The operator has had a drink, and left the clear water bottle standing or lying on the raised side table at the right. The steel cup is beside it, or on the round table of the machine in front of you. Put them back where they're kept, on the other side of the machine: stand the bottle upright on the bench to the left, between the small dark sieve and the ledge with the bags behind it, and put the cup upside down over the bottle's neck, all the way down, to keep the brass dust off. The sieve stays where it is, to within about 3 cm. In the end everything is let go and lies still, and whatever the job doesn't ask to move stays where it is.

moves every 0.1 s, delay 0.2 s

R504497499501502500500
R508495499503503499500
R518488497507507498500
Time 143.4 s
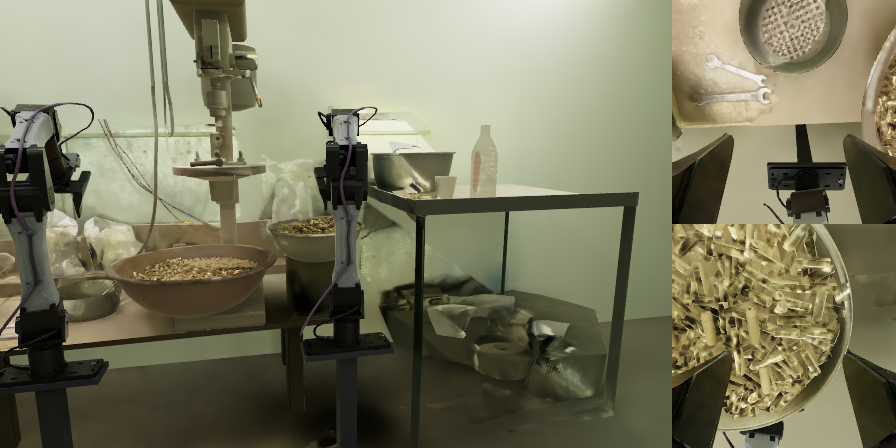C510 R505544572491587548598500519087 L325542535489587548598503519087

R527482494510510497500
R536474491515514496500
R541469488518516495500
R542469488519518494500
R542470490518518493500
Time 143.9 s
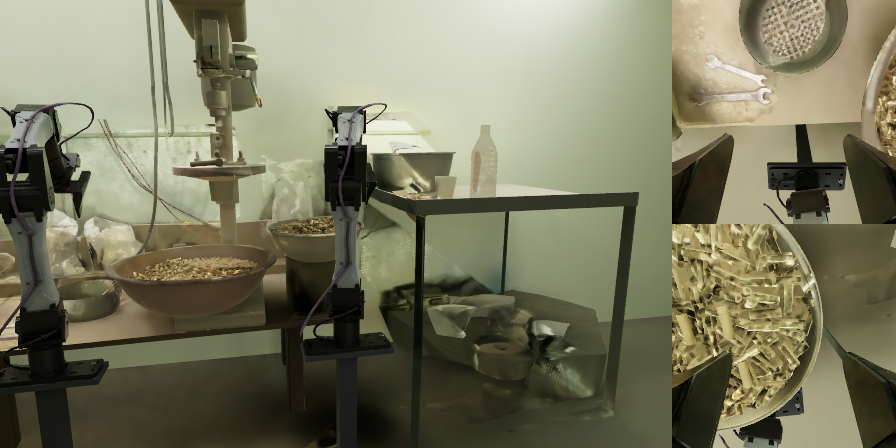C510 R514541570498583555600498507087 L325542535489587548598503519087

R529479495513512494500
R531480497514513494500
R535480497515514493500
R529481497513512494500
R531477496515513492500
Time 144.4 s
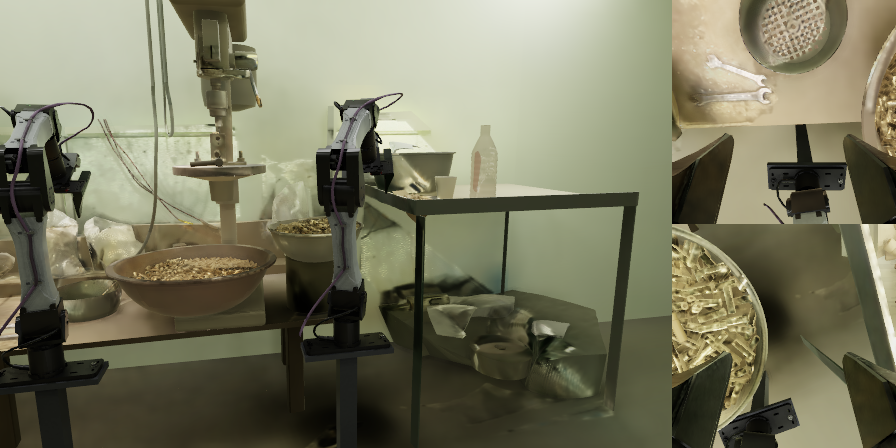C510 R526533567513574567599493489087 L325542535489587548598503519087

R535476496517514492500
R529480497514512493500
R533478497515513492500
R536476498517514491500
R530480498515512493500
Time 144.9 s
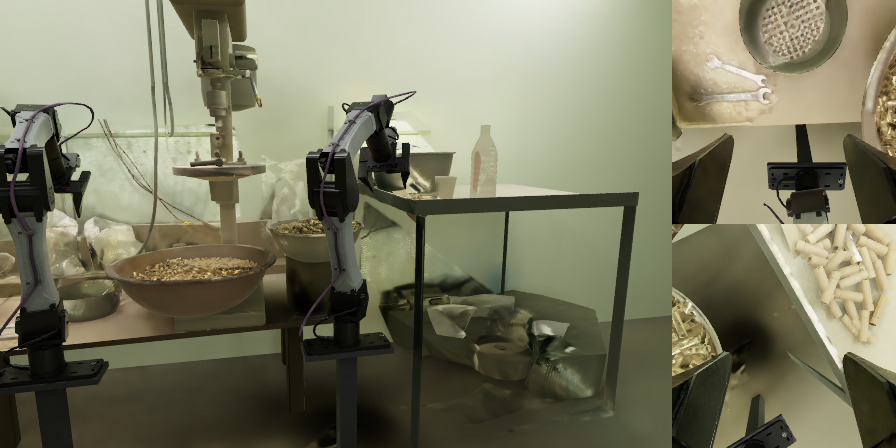C510 R540529563531563571594489468087 L325542535489587548598503519087

R533479498516513492500
R537477498518514490500
R532480498516512491500
R535478498517513491500
R539476499519514489500
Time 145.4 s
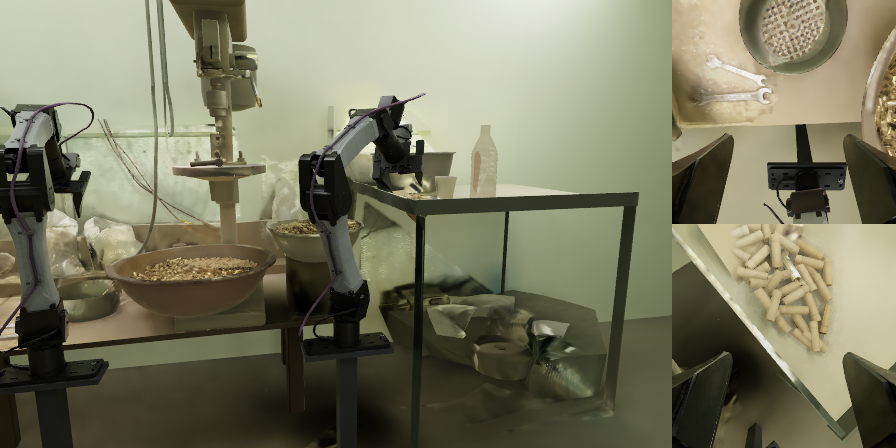C510 R553528561547552572587488452087 L325542535489587548598503519087

R534478498517512491500
R537479498518513490500
R540477500519513489500
R536479499518512489500
R535478500518511489500
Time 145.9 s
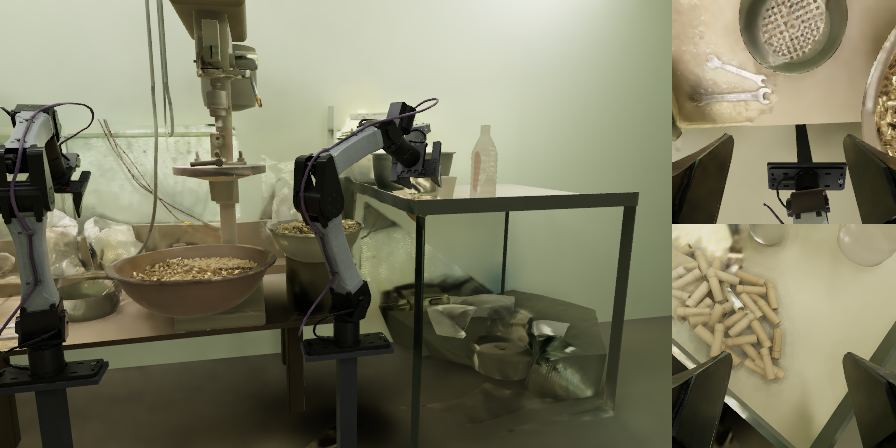C510 R566528560561540569577490437087 L325542535489587548598503519087

R532477502518510489500
R531477501517509489500
R527478501516508490500
R524479501514507491500
R521482502512506492500
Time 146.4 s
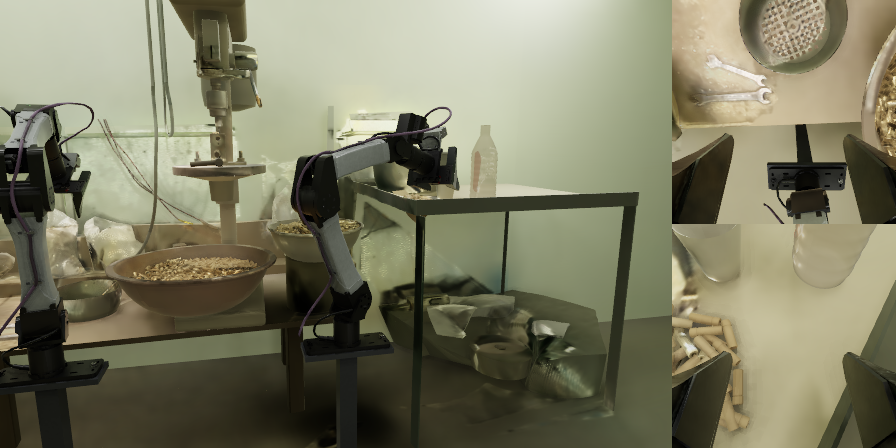C510 R578529560571527565569494427087 L325542535489587548598503519087

R518485502511506493500
R516487501510505494500
R515488500509505495500
R516488499509505495500
R515489500508505495500
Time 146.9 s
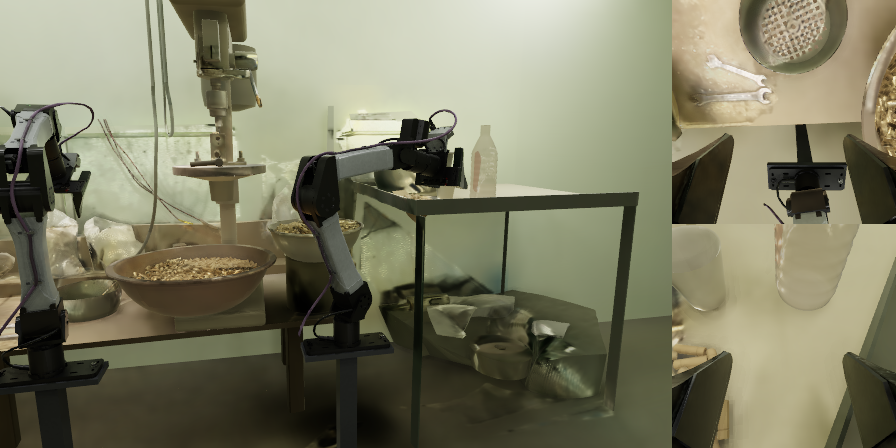C510 R584527560575518563565498424087 L325542535489587548598503519087

R512490500507504496500
R509489500506503496500
R507489498505503496500
R506490498505503496500
R505491498504503497500
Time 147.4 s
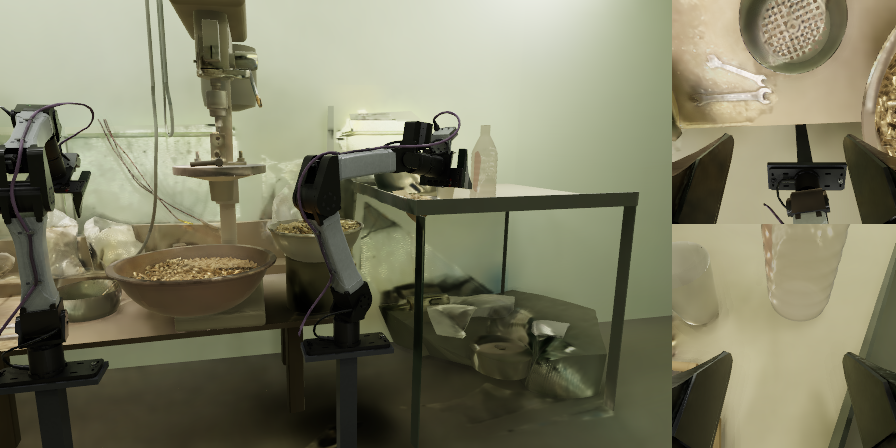C510 R587527561577514562563500422087 L325542535489587548598503519087

R504491498504503497500
R503491498504502497500
R502493498503501498500
R501496499
R500497499
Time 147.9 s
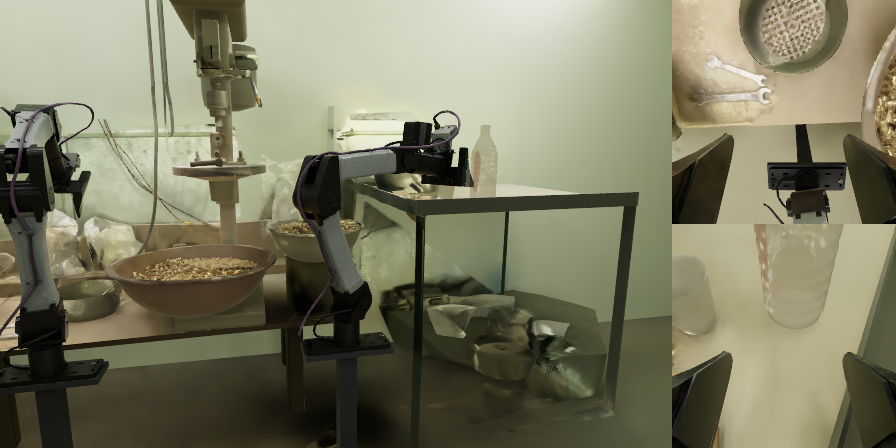C510 R588525561579510561561501421087 L325542535489587548598503519087

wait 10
R504501503500501500500
R509503506500502500500
R520507515500505500500
R530511523500507500500
R536512526500509500500
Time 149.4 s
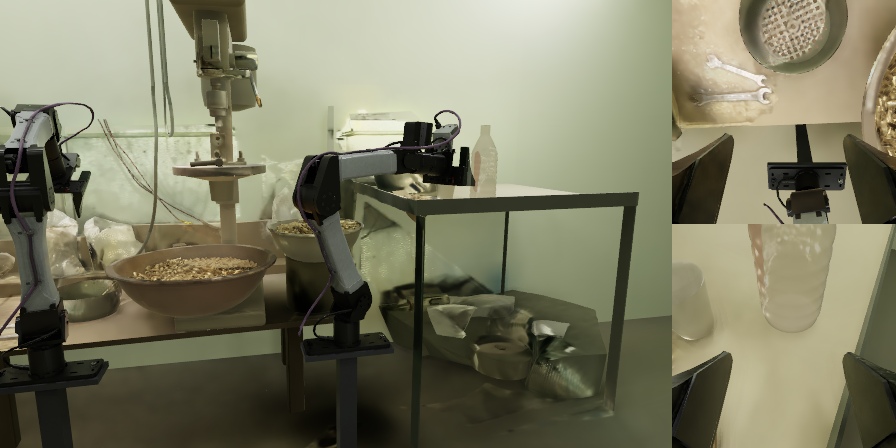C510 R590525560579509560560501420087 L325542535489587548598503519087

R536505526501508498500
R533493522503507496500
R530487519504505495500
R520488514503503496500
R518490513503502497500
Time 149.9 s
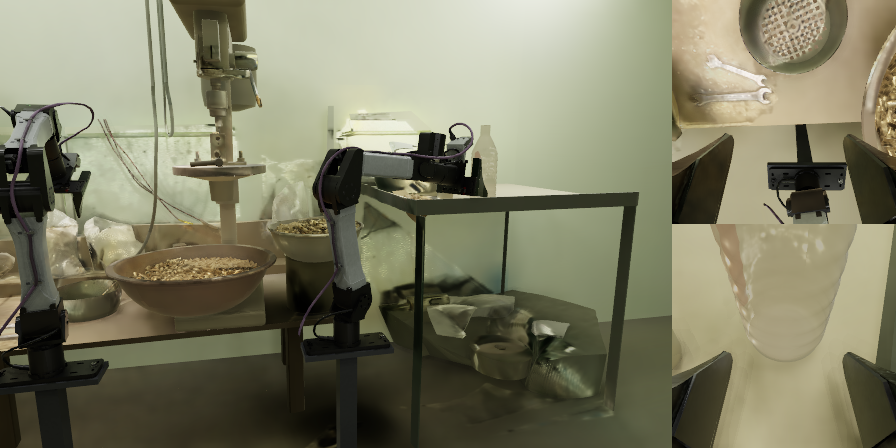C510 R602533569583513553554500416087 L325542535489587548598503519087

R517491513502502498500
R518493513502502498500
R515496511
R513497509
R512496509
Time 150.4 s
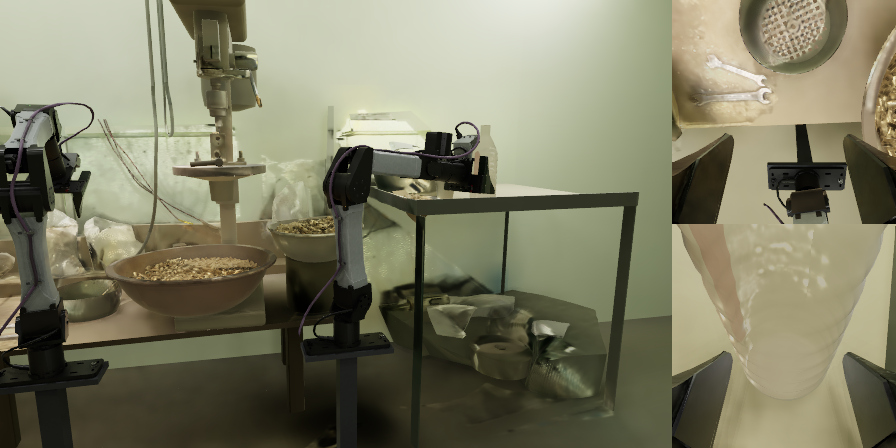C510 R607532572584511553553500415087 L325542535489587548598503519087

R513494509
R513496509
R514496509
R511497508
R509496507
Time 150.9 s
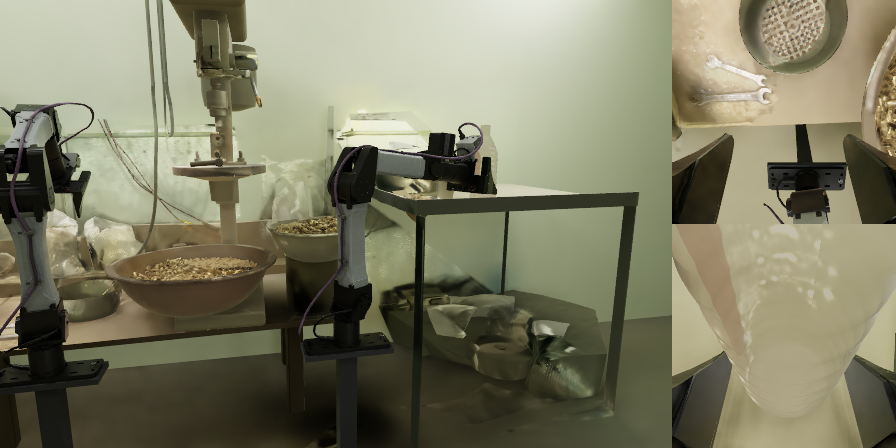C510 R610532575584511553553500415087 L325542535489587548598503519087

R507496505
R507495505
R507496505
R506496505501501499460
R505498503501501499460
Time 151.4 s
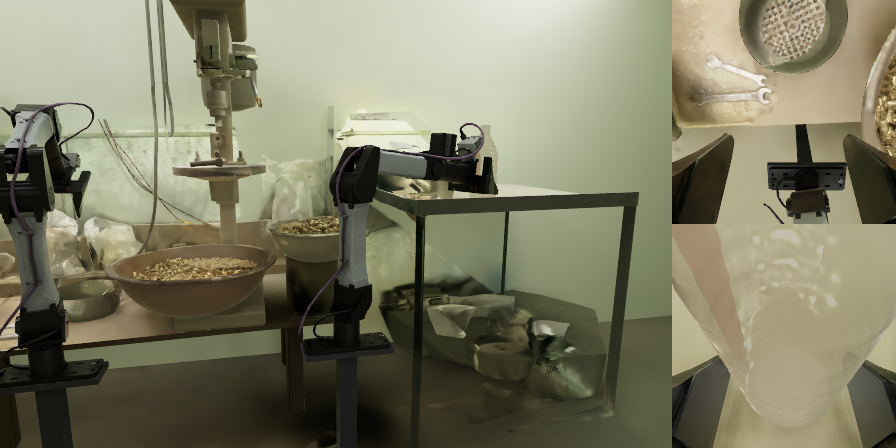C510 R611532576584511553553501415087 L325542535489587548598503519087

R505499499500502499460
R504499499500501499460
R504499498500501499460
R504499498
R503499498
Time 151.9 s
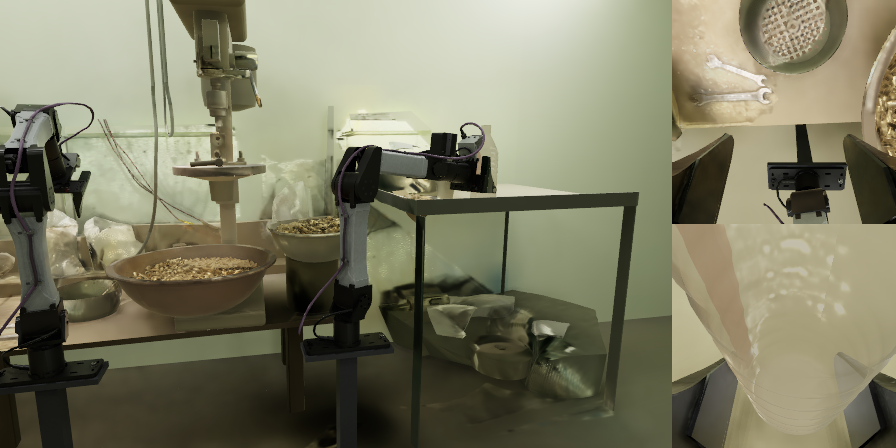C510 R612532577584511553553501415073 L325542535489587548598503519087

R503499499
R502499499
R502499498
R502499498
R501499498
R501499499
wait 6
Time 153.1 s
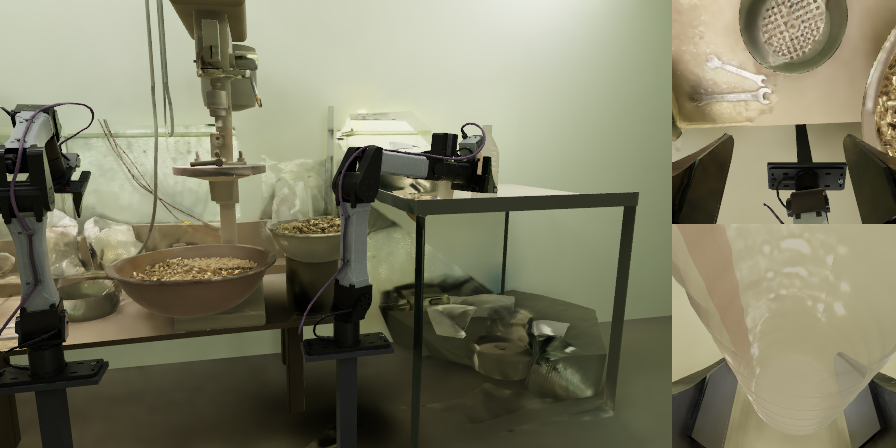C510 R613532577584510553553501415073 L325542535489587548598503519087

R499493500
R499487500
R497472499501500498490
R494458499502500496490
R492457499503499496490
R485445497504499493490 L503499499501501500500
R478432495506498490490 L506498499501502499500
R479432496507498489490 L506498499
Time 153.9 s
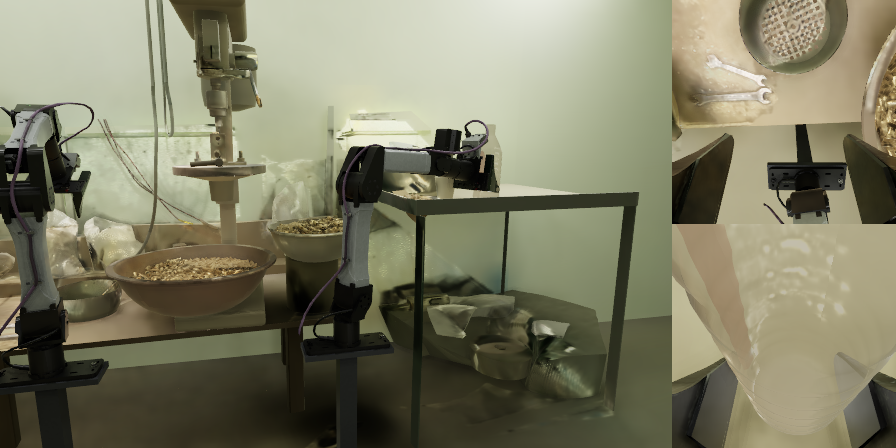C510 R614531577584515552552500415073 L325542535489587548598503519087

R476424497509497487490 L508497499
R478424500511496486490 L507497499
R479425502512496485490 L507497498
R481426503513496484490 L505497498
R482428504514496484490 L505497498
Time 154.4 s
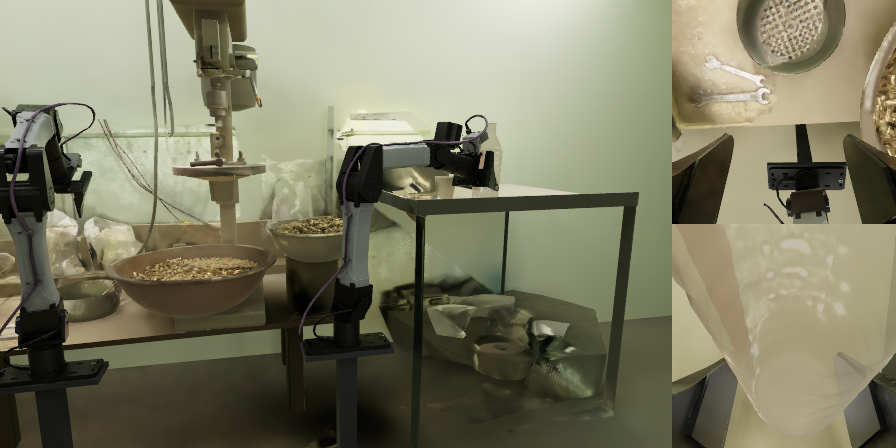C510 R613530574584523549551497414073 L326542535489587548598503518087

R482427503514496484490 L505497498
R483426504515496483490 L505497498
R484429502514496484490 L504497497
R473429499512495485490 L510495496503503498500
R463430496509494486490 L517493494504505498500
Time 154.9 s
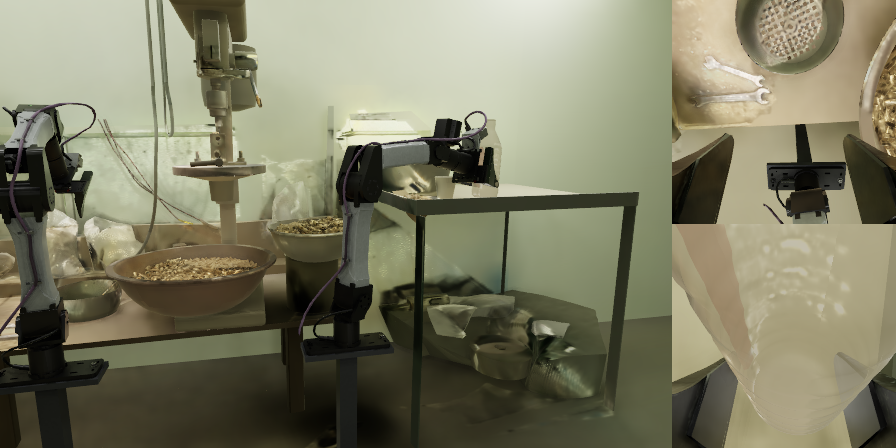C510 R612527574584521549551497414073 L326542535489587548598502517087

R459436494507494487490 L522492493505507497500
R456452493503494491490 L525492492505508496500
R456471492498494495490 L526493493505509495500
R458488493495494498490 L527494493504509495500
R472502496493496501490 L521497494503507495500
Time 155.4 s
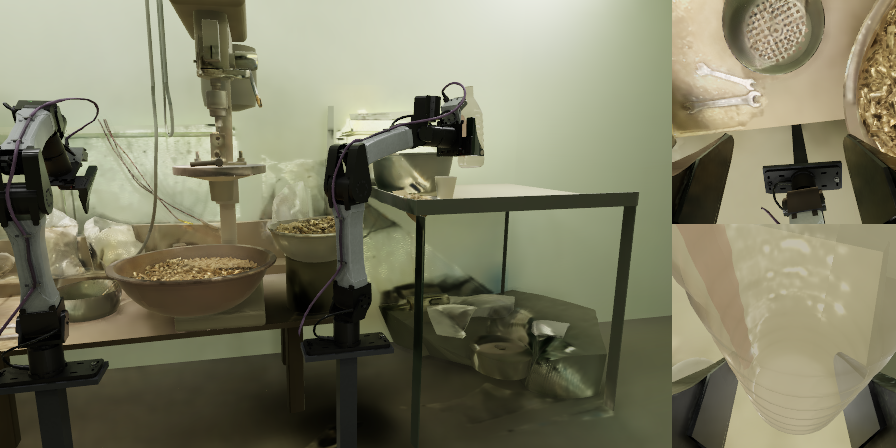C510 R600505574583504556556497417073 L331539533493585553599501512087

R472508498493496501490 L521497494503507495500
R470509499493495501490 L522497493503508495500
R462508500492493501490 L526495492503510495500
R470508500494495501490 L521496494503508495500
R470509499494494501490 L520496493503508495500
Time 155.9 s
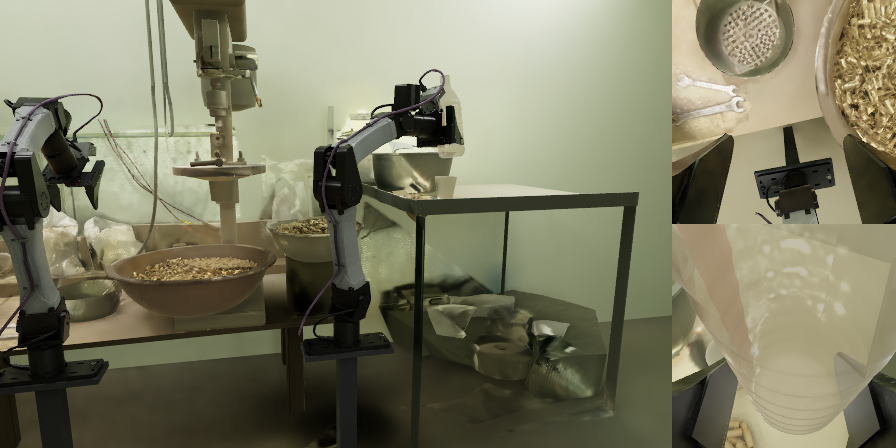C510 R583498572577503563563492423073 L340536531503581558600496501087

R470512500494494501490 L521496492502508495500
R464516502492492502490 L525495492503510495500
R473518504493493502490 L520496493502508495500
R472521505492493502490 L519496492502508495500
R472524506492492502490 L520496491502508495500
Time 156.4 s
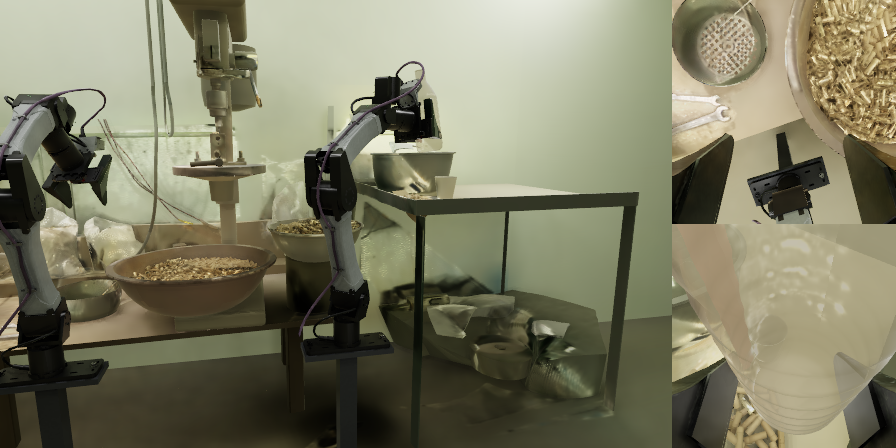C510 R566494571570503572572488431073 L348533528512578562599493490087

R466528508490490503490 L524495490503510494500
R474529510491492503490 L520497492502508495500
R474530510490491503490 L519496492502508495500
R473532509490491503490 L520496493502509495500
R466534511489489503490 L522495492503510494500
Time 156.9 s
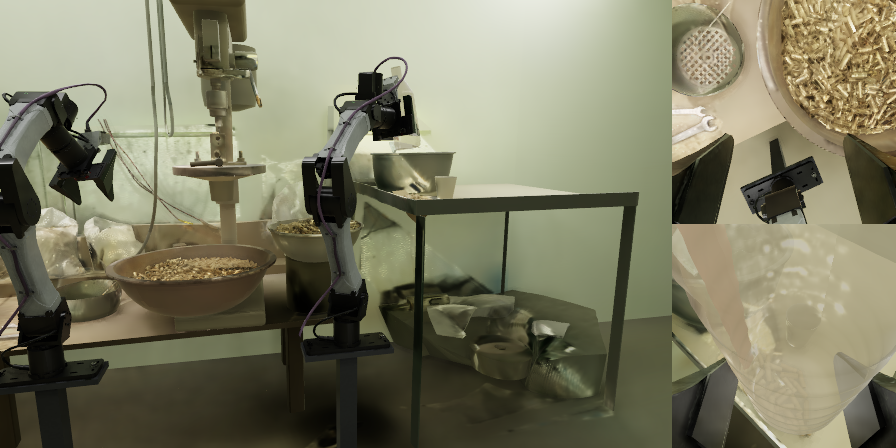C510 R551492570559503581580486442073 L355531525521574564597489481087

R474533511489491503490 L517496493502508495500
R474533510490491502490 L518495493503508495500
R473534510489491502490 L519494494503509495500
R466536509489489502490 L522493493504511495500
R473533511490491501490 L517493495503508495500
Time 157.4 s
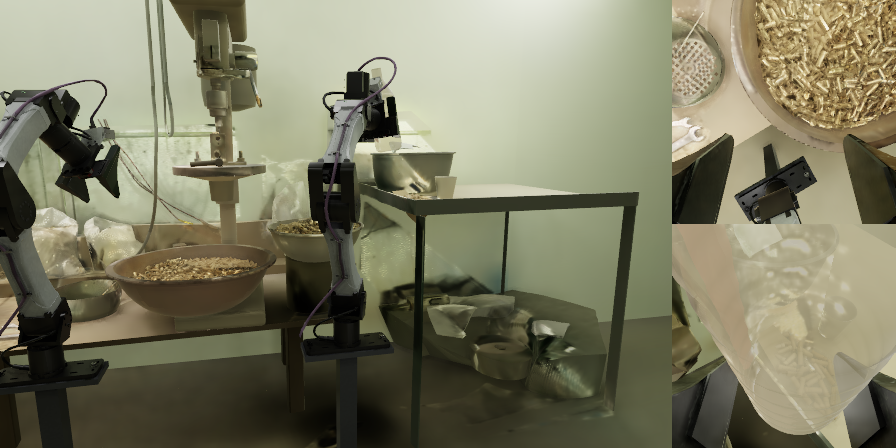C510 R537494569546505589588485455073 L361529522530570564595486471087

R474533510490491501490 L517492495504509495500
R472534509489491501490 L518492496504509495500
R464536508489488501490 L521490494505511495500
R458538507488485500490 L522488493506512494500
R459539505488486500490 L522487494507512494500
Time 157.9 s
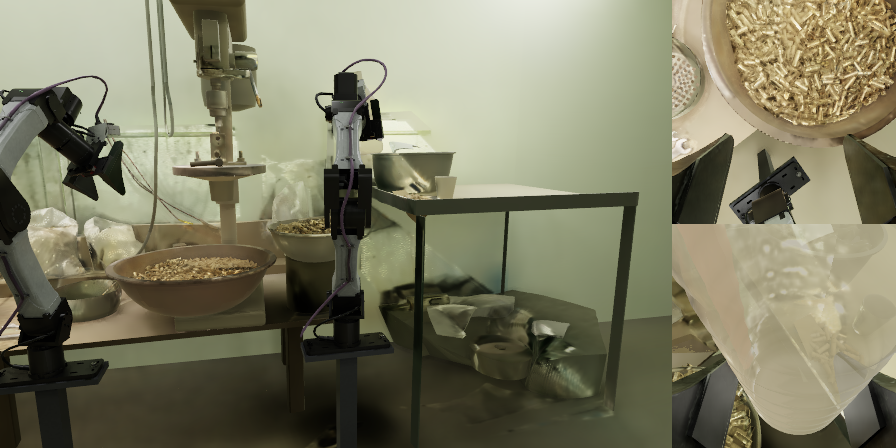C510 R522496567530507595595484471073 L367527518540567562590483460087

R463538505488487500490 L521486495507512494500
R463538503489487500490 L522486495507512494500
R462539502489487499490 L522485496507512493500
R462538502489488499490 L521485496508512493500
R461537500489487499490 L521484496508512493500
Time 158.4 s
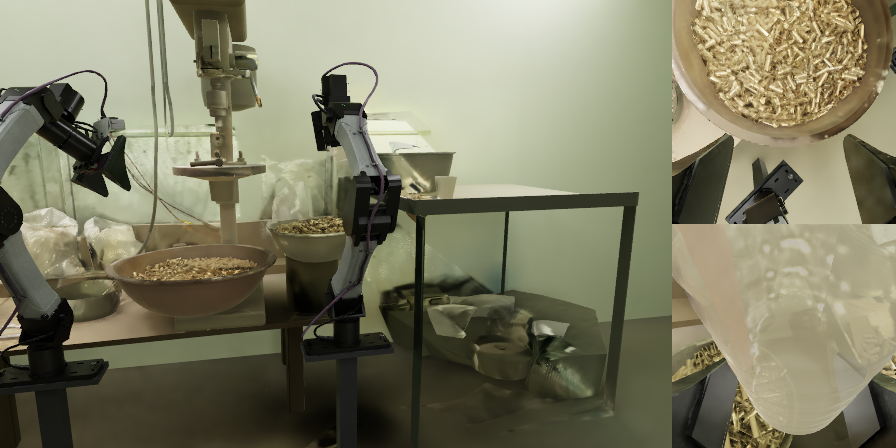C510 R505500563505510599599483497073 L374524514552562559583481448087

R461537498489488498490 L522484495508513493500
R464537498489489497490 L521485496507512494500
R464538494490488496490 L520485496507512494500
R464538492490488496490 L521484495507512493500
R466537493490490495490 L519485496507511494500
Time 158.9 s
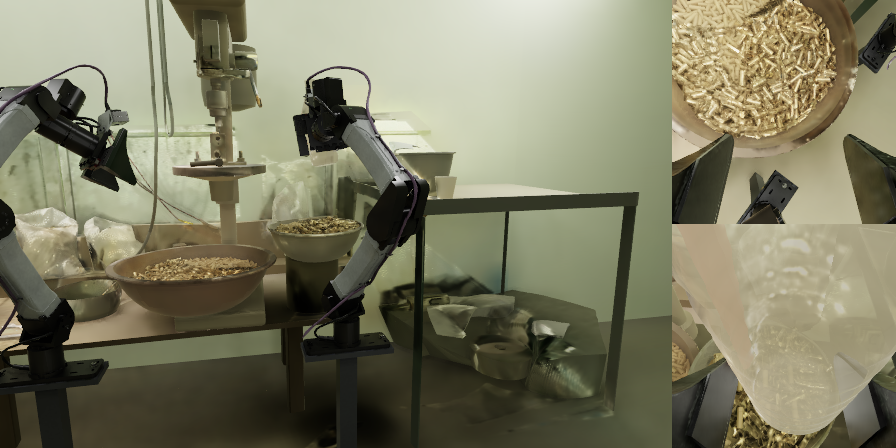C510 R490503556480512597596485522073 L381520510563555554573479435087

R465535490491489495490 L520484495508512493500
R464535488492488494490 L521483494508513493500
R468536490492490493490 L518485496507511493500
R468535487493489492490 L519484495508512493500
R467535484494488492490 L520484494508513493500
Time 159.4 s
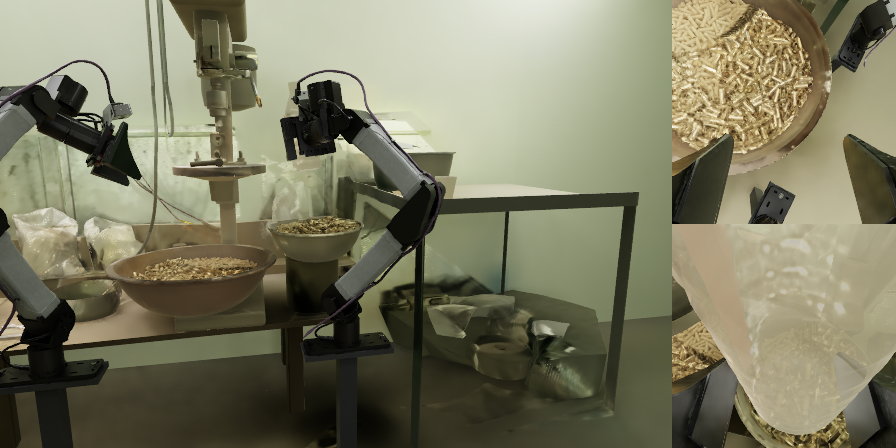C510 R477506547456512589588488545073 L387516506573548548562480425087

R470534487494490491490 L519486495507512494500
R468534483494489491490 L519485495507512493500
R467534480495488490490 L521485494508513493500
R470533483496491490490 L518486496507511493500
R467535479496489489490 L519484495508512493500
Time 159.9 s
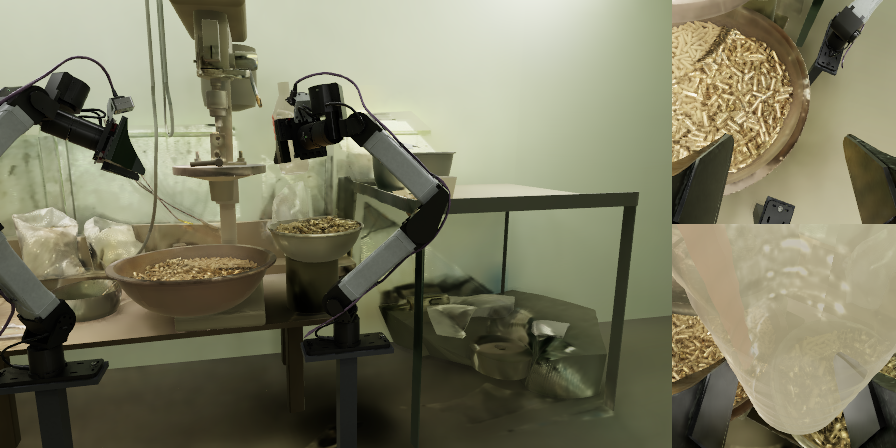C510 R470507537437511577576491564073 L393513502582542539550481416087

R466536477496488488490 L519483495508512492500
R471535481497491488490 L518486495507511493500
R468536476497489487490 L518486495507511493500
R465537472497487486490 L519485494508512492500
R466537474498488486490 L518486495508511493500
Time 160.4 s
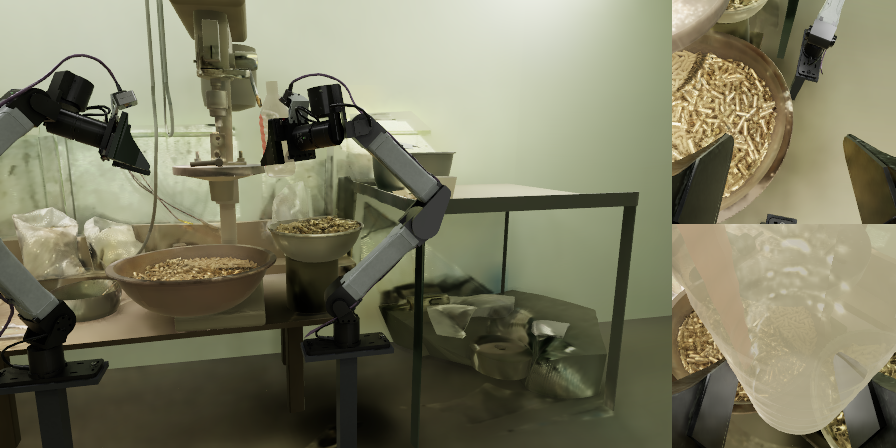C510 R462508527421512560560494580073 L398510499589535530537483409087

R463539470498487484490 L519486495508512493500
R460541464498485483490 L520484494508512492500
R460542464498485483490 L519486495508511492500
R460543460498484483490 L520487495508511492500
R462543459497483483490 L521486495508511492500
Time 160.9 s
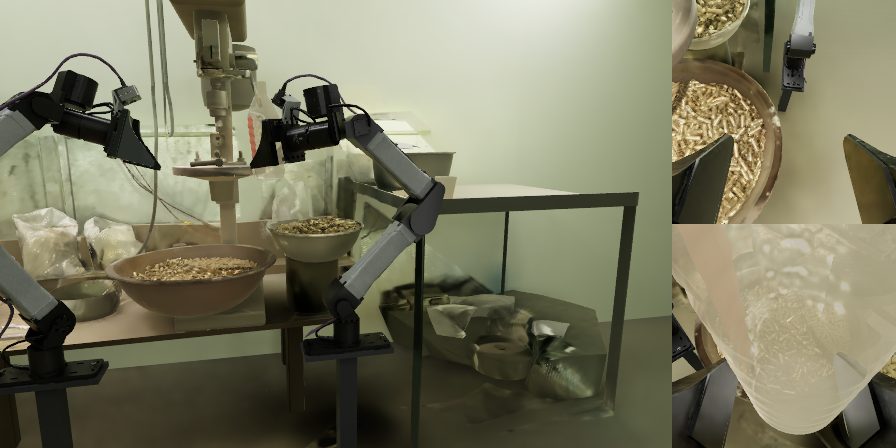C510 R455510517411514544544496590073 L404508495594528519523487404087

R466542461498484484490 L519486495508511492500
R468542461498485484490 L520486496508510492500
R470541462498486484490 L520489498507509492500
R472541465498487485490 L519489498507509492500
R475539469498489486490 L517490500506507493500
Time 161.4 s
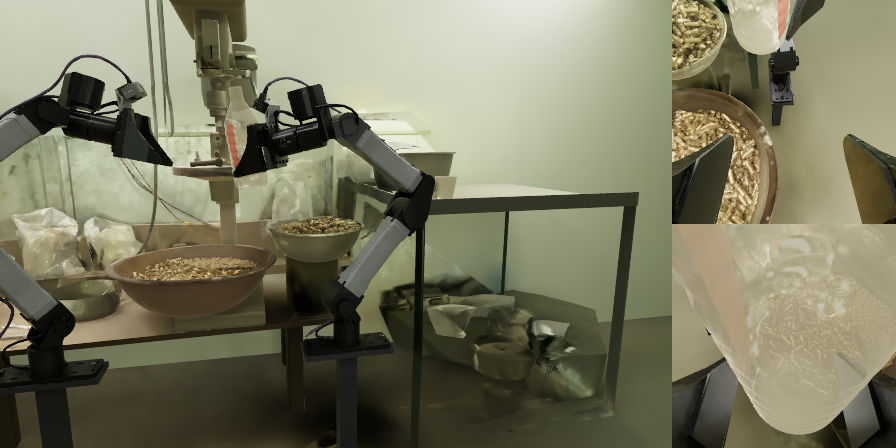C510 R446514505405522524524497597073 L411506492597522508510491401087

R478537473498491487490 L515490500506506493500
R481534476499493488490 L514491500505506494500
R482533480499495489490 L512493501504505495500
R482533482500495489490 L511493501504504495500
R482533483500496489490 L511494501504504496500
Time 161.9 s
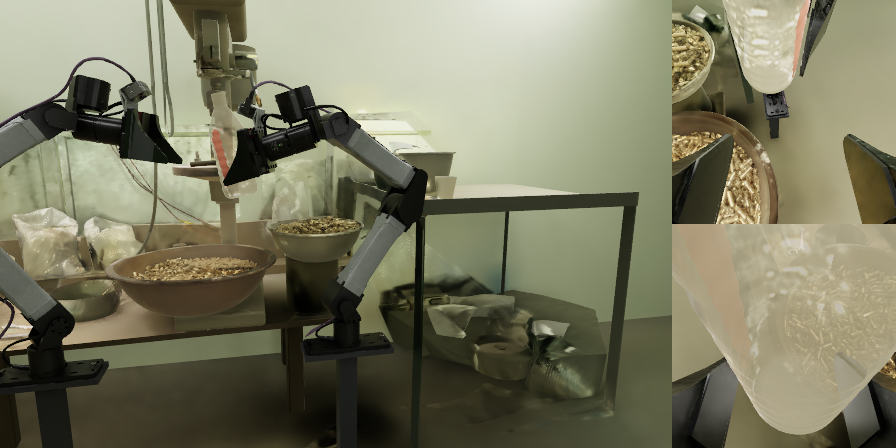C510 R442518496405528510511499599073 L415505491599517501502495400087

R482533483500496489490 L511495501503504496500
R482533483500496489490 L511494502504504496500
R483532485500497489490 L509495503503503497500
R484530487500498490490 L508496503503502497500
R485529490501499491490 L506496503503502497500
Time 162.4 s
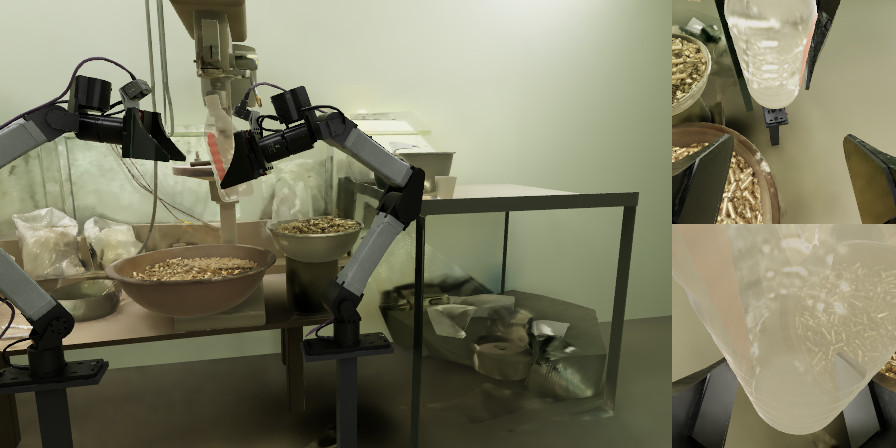C510 R441519493405531505505500600073 L417504490599514498499497400087

R486528491501500491490 L506496503502502498500
R486528492501500491490 L506498504
R486528492501500491490 L506497503502501498500
R488526493501500492490 L504496502502501498500
R492517495501500495490 L503498502
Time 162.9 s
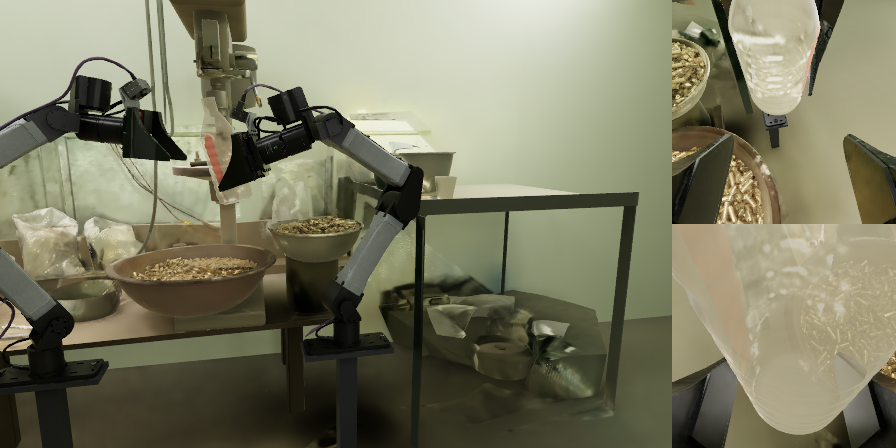C510 R439522491406533504504501600073 L417503489599513497497498400087

R497504498 L502500502
R500496501 L501501502
R501494502
R501494502
R501494502
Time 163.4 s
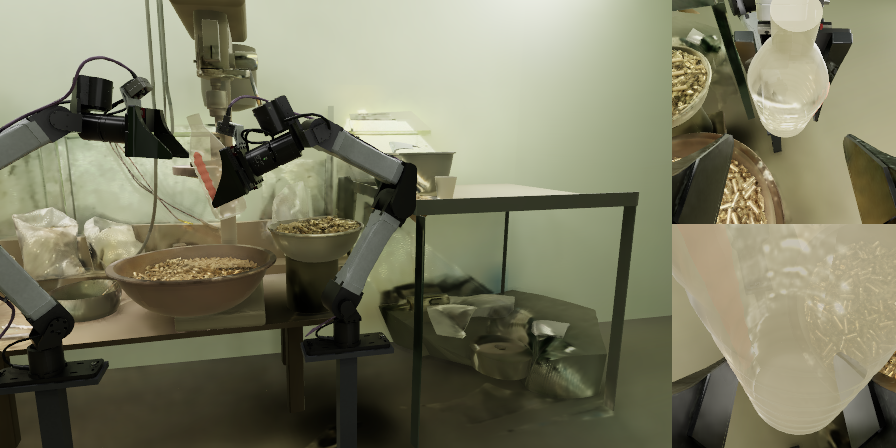C510 R437528490409541504503499600073 L418502490599511496496500400087

R501495502
R501495502
R501495502
R501495502
R501495502
R500496502
R500497501
R499497501
R499498501
R499498501
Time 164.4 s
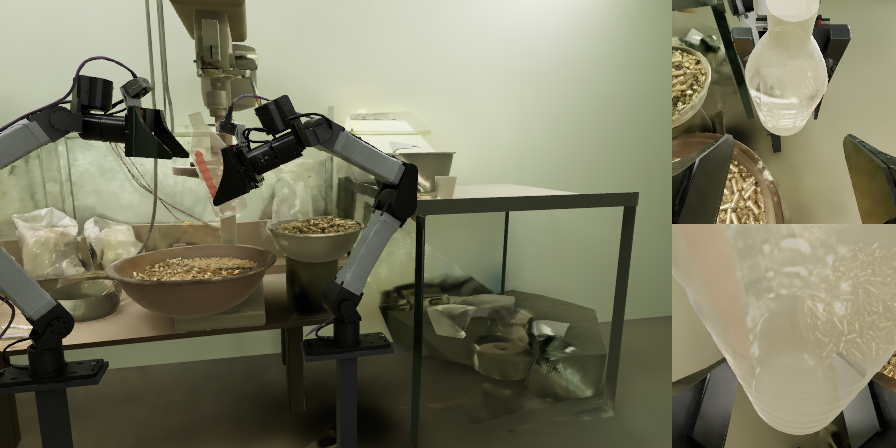C510 R437528490408540504504499600073 L418502490599511496496500400087

R499498501
R499498500
R499498500
R499498500
R499498500
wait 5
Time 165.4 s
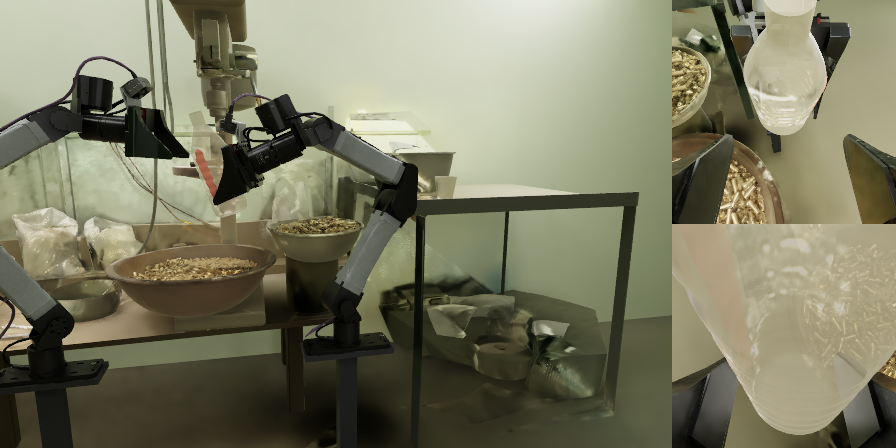C510 R437527490408539504504499600073 L418502490599511496496500400087

L506500501501500500500
L512500502502499501500
L525500502504498501500
L534499504506497501500
L527494506506496500500
L523488509507494497500
L520485508506494495500
L519480502507496493500
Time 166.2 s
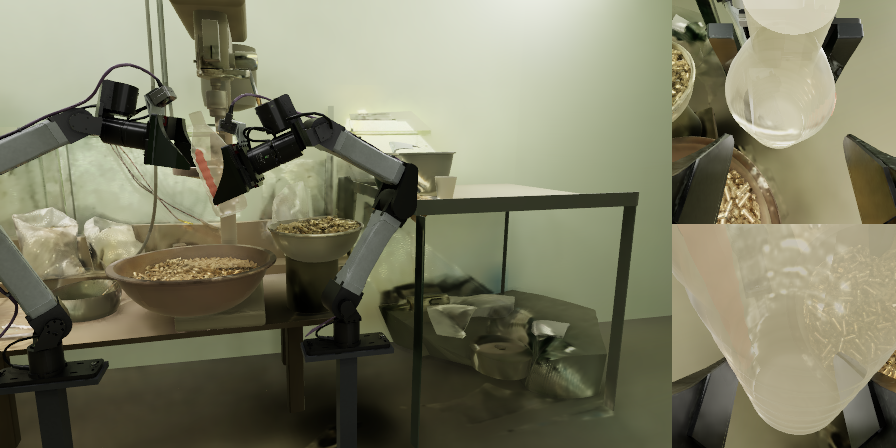C510 R437527490408539504504499600073 L429509490598519493493498400087

L515480504506496493500
L514481505505496494500
L513481504504497494500
L513480502504498493500
L512481502504498493500
